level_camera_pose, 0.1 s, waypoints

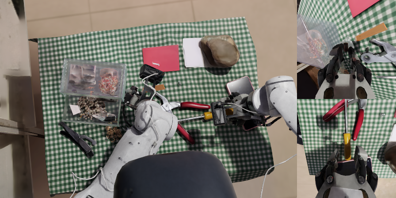R 241 1242 149, -50 86 -8, -14 0 99, 49. L -47 1265 209, -27 85 45, 86 42 -28, 13. Camera 1301, 0 99 15, 100 0 0
R560811287450586492486500599049 L488816302473585545586542472013

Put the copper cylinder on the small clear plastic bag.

R560811288451587492486501599050 L488819302473585545586542472000
